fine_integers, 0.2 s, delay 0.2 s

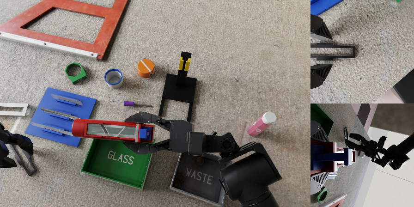R 327 114 143, -10 97 -22, 94 16 31, 52. L 201 437 16, -11 -16 -98, -82 57 0, 50. Camera 157 -5 761, 40 10 -91, 25 -97 0
32712,11358,14333,-10749,-16655,-12431,5186,20122,43733,1607,13744,-26273,1331,5022

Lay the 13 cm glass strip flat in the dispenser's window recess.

33125,11361,13945,-8014,-19616,-15147,3756,21294,43301,5095,14505,-26082,1106,5228
